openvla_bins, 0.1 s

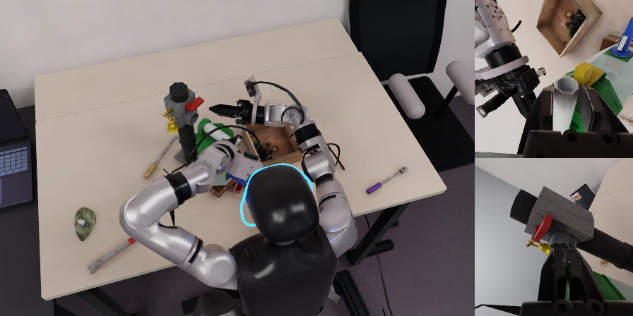R -61 -127 1052, -99 -14 8, 8 5 100, 0. L -8 -26 1005, 26 -21 94, -44 84 30, 25. Camera 1067, 0 -53 -85

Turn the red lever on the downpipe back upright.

128 128 128 128 128 128 0 125 126 129 129 127 126 0
